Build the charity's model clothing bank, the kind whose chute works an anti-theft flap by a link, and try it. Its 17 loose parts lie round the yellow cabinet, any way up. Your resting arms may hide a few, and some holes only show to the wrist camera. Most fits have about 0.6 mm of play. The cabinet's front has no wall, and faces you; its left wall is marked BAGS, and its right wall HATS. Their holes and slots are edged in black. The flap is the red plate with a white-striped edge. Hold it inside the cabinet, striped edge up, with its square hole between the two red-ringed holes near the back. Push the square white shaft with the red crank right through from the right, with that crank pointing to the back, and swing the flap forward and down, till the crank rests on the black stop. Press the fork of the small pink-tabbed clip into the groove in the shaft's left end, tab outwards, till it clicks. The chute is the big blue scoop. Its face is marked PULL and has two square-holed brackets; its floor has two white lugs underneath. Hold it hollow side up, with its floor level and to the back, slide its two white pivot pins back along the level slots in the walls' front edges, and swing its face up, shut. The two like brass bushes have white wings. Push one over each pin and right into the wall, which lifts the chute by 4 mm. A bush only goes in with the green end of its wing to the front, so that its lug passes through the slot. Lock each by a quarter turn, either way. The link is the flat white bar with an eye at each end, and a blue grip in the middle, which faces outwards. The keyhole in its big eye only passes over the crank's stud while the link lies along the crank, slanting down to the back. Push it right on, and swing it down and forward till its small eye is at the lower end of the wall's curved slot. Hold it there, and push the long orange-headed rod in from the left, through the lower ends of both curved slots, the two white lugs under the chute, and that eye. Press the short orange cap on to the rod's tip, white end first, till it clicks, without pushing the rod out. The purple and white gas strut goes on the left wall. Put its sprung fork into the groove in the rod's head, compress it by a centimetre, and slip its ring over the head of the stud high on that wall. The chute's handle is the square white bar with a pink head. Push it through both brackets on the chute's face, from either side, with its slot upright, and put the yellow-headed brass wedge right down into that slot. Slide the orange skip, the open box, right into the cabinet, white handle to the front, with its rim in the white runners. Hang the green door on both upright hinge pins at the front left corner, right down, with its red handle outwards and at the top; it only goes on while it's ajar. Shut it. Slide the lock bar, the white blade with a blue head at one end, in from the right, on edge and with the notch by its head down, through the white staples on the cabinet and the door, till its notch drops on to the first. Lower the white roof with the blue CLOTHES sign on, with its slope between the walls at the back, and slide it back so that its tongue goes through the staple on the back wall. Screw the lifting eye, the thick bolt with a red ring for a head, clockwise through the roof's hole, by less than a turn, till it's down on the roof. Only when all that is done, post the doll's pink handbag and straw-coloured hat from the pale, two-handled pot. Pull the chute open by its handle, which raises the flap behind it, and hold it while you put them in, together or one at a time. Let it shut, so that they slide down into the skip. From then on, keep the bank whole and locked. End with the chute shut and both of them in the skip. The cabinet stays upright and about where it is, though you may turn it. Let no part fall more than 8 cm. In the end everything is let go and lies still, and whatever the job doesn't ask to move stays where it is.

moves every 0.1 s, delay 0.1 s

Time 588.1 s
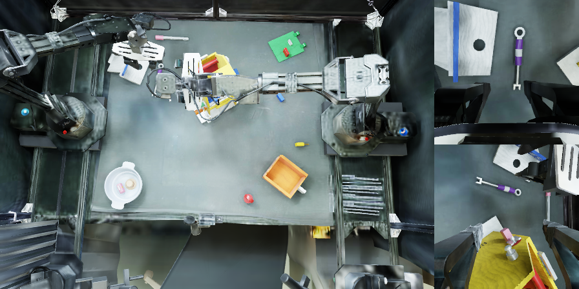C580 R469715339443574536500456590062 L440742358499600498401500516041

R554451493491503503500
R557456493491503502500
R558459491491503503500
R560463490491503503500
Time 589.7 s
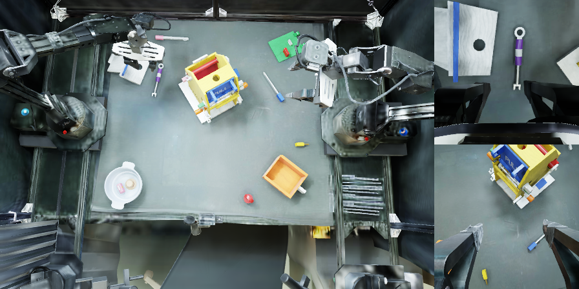C580 R542684323432573510514500599062 L439742358499600498401500516041

R496507501
R496506501
R496506501
R496506501
R496506502
R496505501
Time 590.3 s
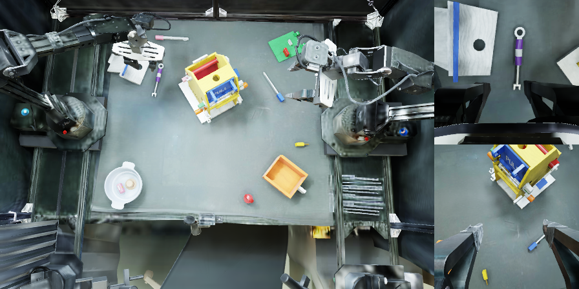C580 R542685323432573509514500599062 L439742358499600498401500516041

R496505501
R497505501
R497506501
R497505502
R497505502
R497505502
R497505501
R497505501
R497505502
R497505502
R497505502
R497505502
R497505501
R497505501
R497505501
R497505502 L505511501
R497505502 L510518502
R497505502 L511522503
R497506501 L508515501
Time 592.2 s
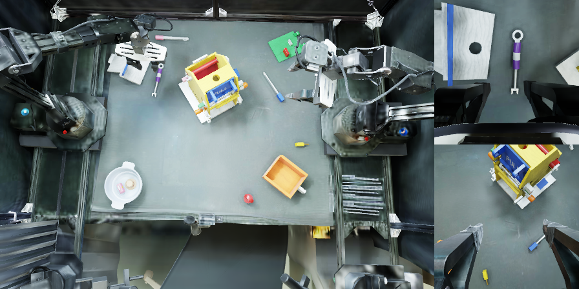C580 R542685323432573509514500599062 L441746359500600499401500515041

R497505502 L507513500
R497505502 L506513500
R497505501 L506513500
R497505502 L505512499
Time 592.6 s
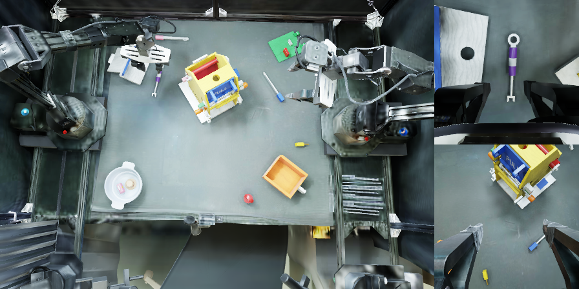C580 R542685323432573509514500599062 L443751360500600499401500515041

R497505502 L504511498
R497506502 L503510498
R497505501 L503509499
R497505501 L503510499
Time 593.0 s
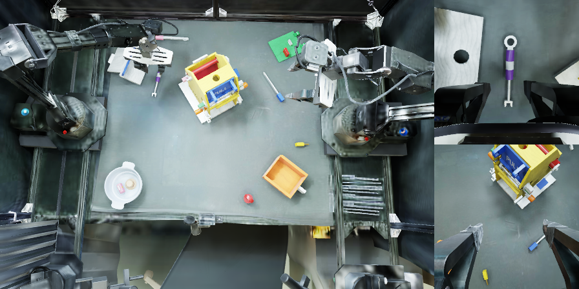C580 R542685323432573509514500599063 L445754360500600499401500515041

R497505501 L503507498
R497505502 L502504498
R497505502 L500503497
R498506502 L500502498
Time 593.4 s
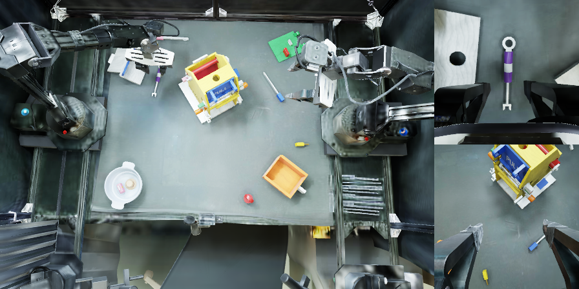C580 R542685323432573509514500599063 L445756360500600499401500515041

R497505502 L500501498
R497505502 L500502498
R497505502 L500501497
R497504502 L500501498
R497505502 L500501498
R497505502 L500502498
R497505502 L500502498
R497505502 L501501498
R497505501 L500501498
R497505501 L501501498
R497505501 L500501498
R497505502 L500502497
R497505502 L500502498
R497505502 L500501498
R497505502 L500502498
R497505502 L500501498
R497504502 L501501498
R497505502 L500501498
R497505502 L501501498
R497505502 L500501498
R497505501 L500501498
R497505502 L500501498
R497505502 L500504498
R497505502 L501507498500502501500
R497505502 L500508498
R497505501 L501508498
R497505502 L500509497
